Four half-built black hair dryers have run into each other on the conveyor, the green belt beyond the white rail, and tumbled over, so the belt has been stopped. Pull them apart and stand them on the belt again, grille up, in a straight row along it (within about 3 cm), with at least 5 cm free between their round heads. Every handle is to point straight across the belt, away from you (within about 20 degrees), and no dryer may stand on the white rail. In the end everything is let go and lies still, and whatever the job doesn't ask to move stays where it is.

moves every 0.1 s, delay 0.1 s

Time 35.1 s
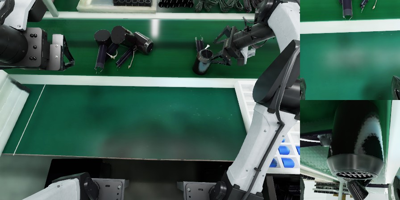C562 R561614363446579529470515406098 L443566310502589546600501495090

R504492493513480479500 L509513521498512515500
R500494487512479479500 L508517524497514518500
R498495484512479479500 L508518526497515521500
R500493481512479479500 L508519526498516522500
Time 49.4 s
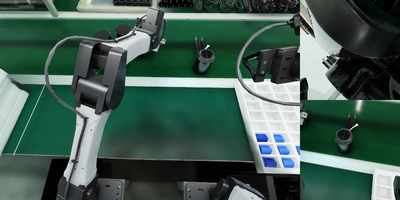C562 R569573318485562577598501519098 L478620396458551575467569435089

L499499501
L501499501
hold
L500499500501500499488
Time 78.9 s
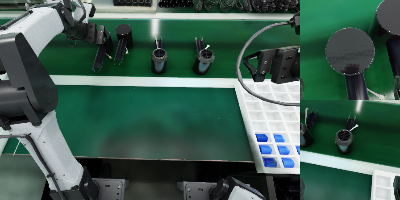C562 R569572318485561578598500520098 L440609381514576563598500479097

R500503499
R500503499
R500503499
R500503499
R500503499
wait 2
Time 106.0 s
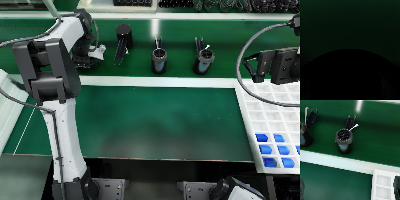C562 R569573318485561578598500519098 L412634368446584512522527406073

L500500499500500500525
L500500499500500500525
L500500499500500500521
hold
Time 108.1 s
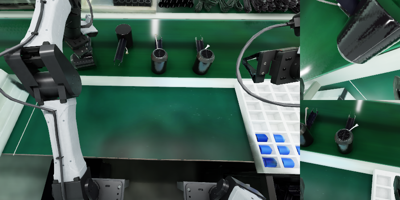C562 R569573318485561578598500519098 L418612365458590512572541444097

L502503499511475488500
L501503499511474488500
L500502500511474489500
L500505499511474488500
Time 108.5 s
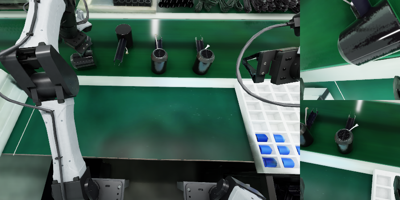C562 R569573318485561578598500519098 L417611365464592513587538468097

L500506499510474488500
L501506497509474488500
L501502498510474488500
L501501498510474488500
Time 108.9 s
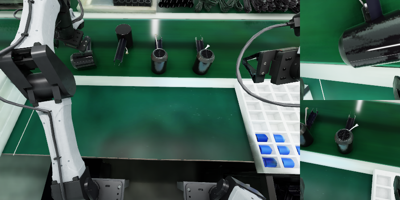C562 R569573318485561578598500519098 L416613364470595512595531494097

L501499498510474488500
L501495498510474488500
L501493499511474489500
L501492499511474489500
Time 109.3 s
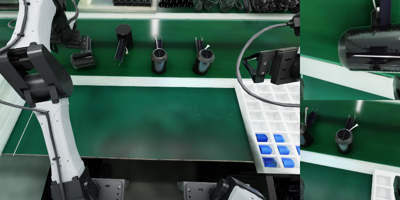C562 R569573318485561578598500519098 L415615364476596512596521519097

L501490498510474488500
L501488498510473488500
L501487499510473488500
L502487499510473488500
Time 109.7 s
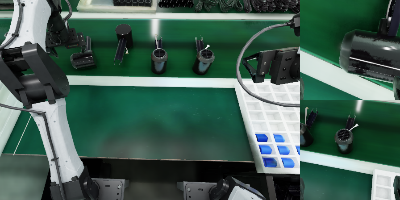C562 R569573318485561578598500519098 L414617364482598513589510544097

L502486499510473488500
L502486499510473488500
L502487499509473488500
L502488498508474488500
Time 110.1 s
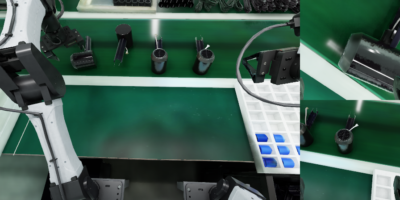C562 R569573318485561578598500519098 L413616364488598516575499566097

L502489498508474488500
L502489498507474488500
L502488498507473487500
L502488498507473487500
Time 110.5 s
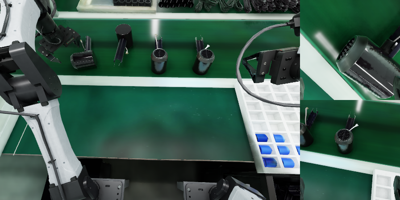C562 R569573318485561578598500519098 L412616363493598518555489583097

L502488498506473487500
L503487498506474487500
L503487498506474487500
L503487498505474487500
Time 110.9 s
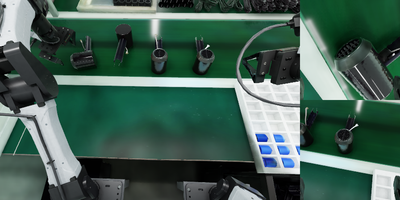C562 R569573318485561578598500519098 L411616363499598520531481593097

L502487498505474487500
L502487498505473487500
L502487498505473486500
L503487497504474486500
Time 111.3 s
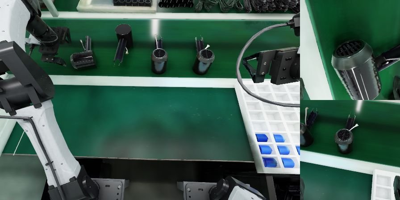C562 R569573318485561578598500519098 L411616363505597523503477597097

L503487498504474486500
L503488498503481489500
L504488499503488493500
L505488499503494496500
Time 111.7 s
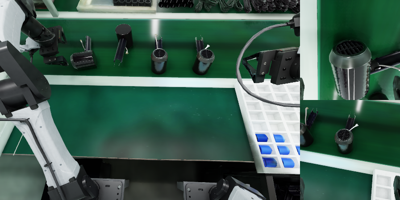C562 R569573318485561578598500519098 L410615363509596525481477595097

L505489499502497497500
L504488498502498498500
L504488499503499499500
L503489499
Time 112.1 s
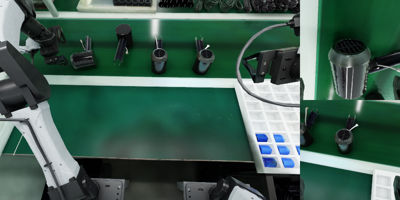C562 R569573318485561578598500519098 L411615363510596526478477595097

L502492499
L501498500
L501504499
L500505500
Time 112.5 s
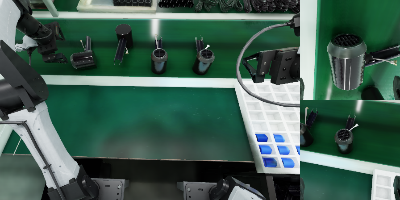C562 R569573318485561578598500519098 L411611362510595529478474594097

L500504500
L500502500
L500502500
L500502500
L500502500
L500502500
L500502500
L502513504498500499500
L504525508497499498500
L506538512497499498500
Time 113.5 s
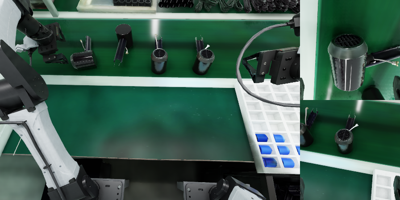C562 R569573318485561578598500519098 L411612363510595529478474594097

L508551514495499497500
L510552509493500497500
L512551507493500497500
L512547508495501498500
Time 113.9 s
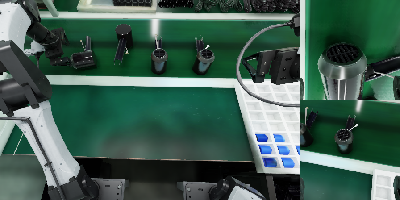C562 R569573318485561578598500519098 L411623367510595528476475594097

L511542506496500498500
L511540504495500498500
L510532500495500498500
L508525499495501499500
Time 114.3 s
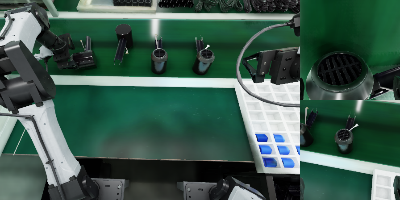C562 R569573318485561578598500519098 L412631370511595528476475594097

L507519499496501499500
L507518499496501499500
L507518499496501499500
L507518499496501499500
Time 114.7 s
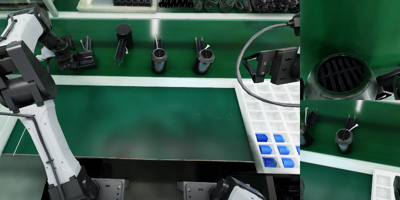C562 R569573318485561578598500519098 L412632369511596527476476594097

L506514499497501499500
L503507500
L500500501500500500479
L499499501500500500479
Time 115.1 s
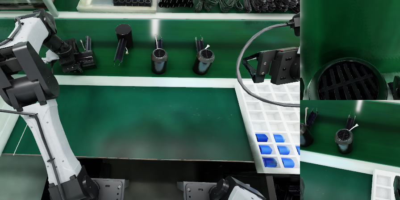C562 R569573318485561578598500519098 L414636369512596525476479595087

L499498501500500500484
L499498501501500500494
L499496502501500501492
L499496500500500500492
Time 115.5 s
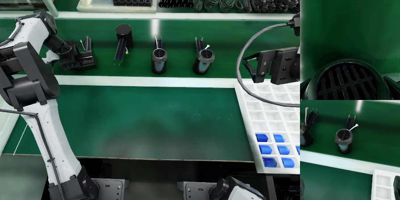C562 R569573318485561578598500519098 L414636369512596524476479595074

L499496500501500500460
L499496502501500500460
L499486502502500501460
L498476504503500501490
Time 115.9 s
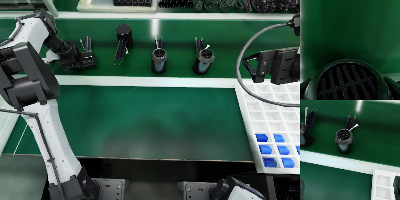C562 R569573318485561578598500519098 L414636369513596524476479595074

L498472504502500501490
L498470505
L499470503
L500470500
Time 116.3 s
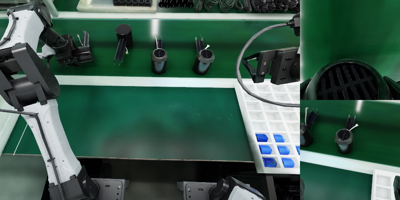C562 R569573318485561578598500519098 L414627369512596525476479595074

L499478501
L498487504
L499496503
hold
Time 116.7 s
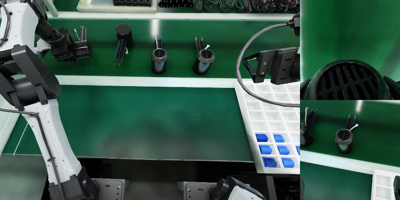C562 R569573318485561578598500519098 L414622369512596525476478595074

hold
L499496501
L500496501
L500497501
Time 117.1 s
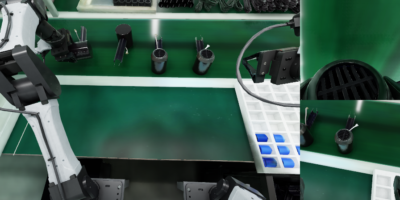C562 R569573318485561578598500519098 L414622369512596525476478595074

L500497500
L500498500
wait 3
L498498499499501504490
L496497499499501508490
L493495500499502515490
L491494500499503519490
L489491499499505524490
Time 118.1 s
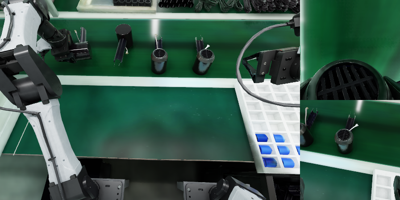C562 R569573318485561578598500519098 L413625369503597522479479596074

L485483499500505527490
L482475498502506529490
L480472498502505530490
L479474496500505530490
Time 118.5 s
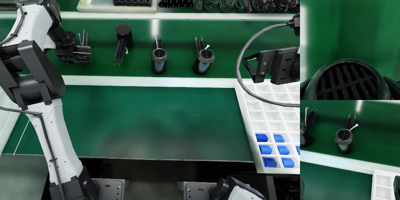C562 R569573318485561578598500519098 L410625370481596522490476596074

L478476496499505531490
L478478495499505531490
L478477494498505532490
L477474493498504532490
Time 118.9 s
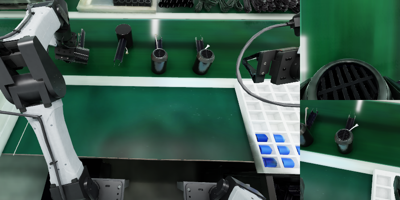C562 R569573318485561578598500519098 L406624370458588524502475597074

L476471494498504532490
L474469493498504532490
L473469492497504533490
L474469490496503533490
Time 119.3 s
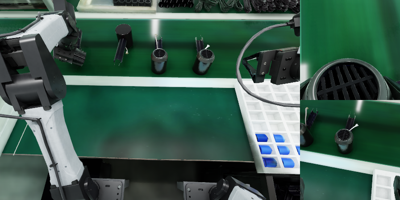C562 R569573318485561578598500519098 L400622372437573528514476596074

L475471489495503533490
L479474488495503532490
L483477487493502532490
L488480486492501530490
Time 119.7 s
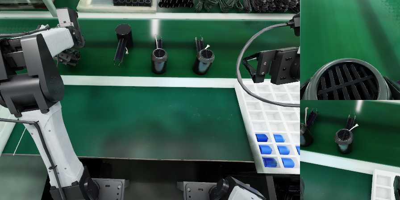C562 R569573318485561578598500519098 L394620372421551533525479594074

L491483486491500528490
L494487486491500524490
L496492486491499521490
L497498486490499518490
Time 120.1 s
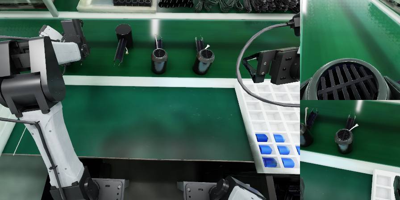C562 R569573318485561578598500519098 L392617372412531536532485593074

L499504488490498515490
L499511488489498512490
L500518489489498509490
L500522489490498507490
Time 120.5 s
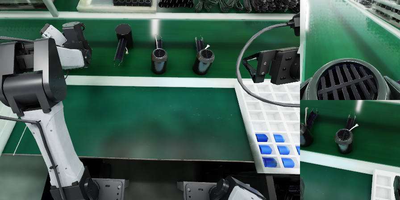C562 R569573318485561578598500519098 L392615372409520536535490593074

L500521490491498506490
L500520491493498505490
L501519492493498504490
L501519492494498503490
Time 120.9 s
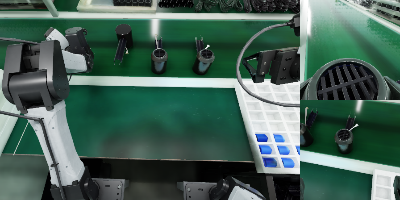C562 R569573318485561578598500519098 L391619371408517535535494594074

L501516492495498503490
L501513492495498502490
L501511492495498502490
L501510492496498502490
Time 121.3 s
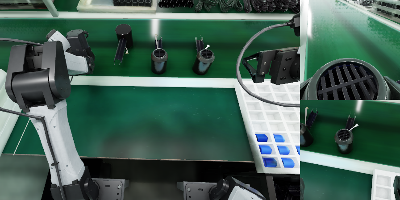C562 R569573318485561578598500519098 L391620371408517535535496594074

L501510492496498501490
L501511492496498501490
L501510493496498501490
L500507495497499501490
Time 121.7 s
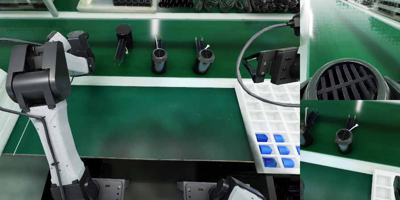C562 R569573318485561578598500519098 L392622370407517534534498594074

L500503498
hold
hold
hold
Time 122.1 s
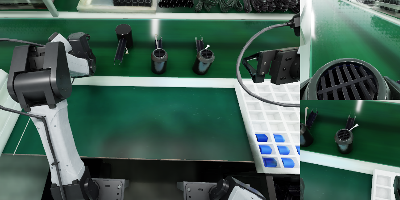C562 R569573318485561578598500519098 L392622369407517533534499594074

hold
L500501500500500500525
L500501500500500500525
L500501500500500500521
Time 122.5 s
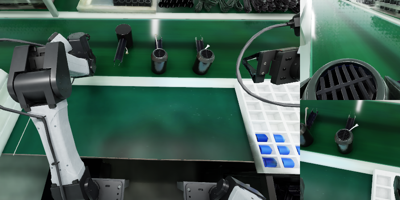C562 R569573318485561578598500519098 L392622369407516533533499594097

hold
L510495499500501499500
L519488497500502499500
L526479494
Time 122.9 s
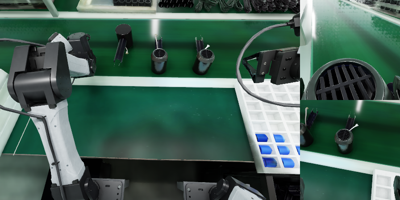C562 R569573318485561578598500519098 L394624369407518533534503594097

L527464493504501500500
L521453494505506498500
L516453494504512497500
L513463499501518495500
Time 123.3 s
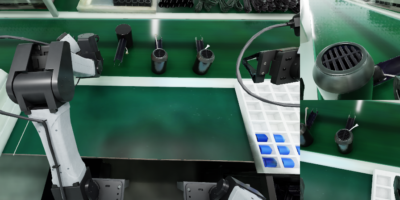C562 R569573318485561578598500519098 L402618365409520537539506592097

L515474505497522494500
L525481514495525493500
L534483518494527493500
L541482522496525493500
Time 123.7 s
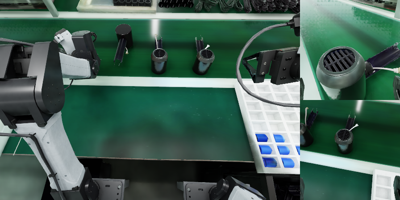C562 R569573318485561578598500519098 L407616366420529552557510582097

L548482524497524493500
L546481523498521494500
L545477525500520494500
L544470527501520494500
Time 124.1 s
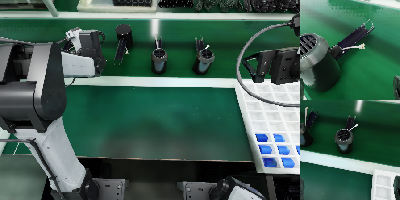C562 R569573318485561578598500519098 L421620370434540564573515566097

L538465527504517494500
L540464527503519493500
L543465526502521493500
L536465523503518493500
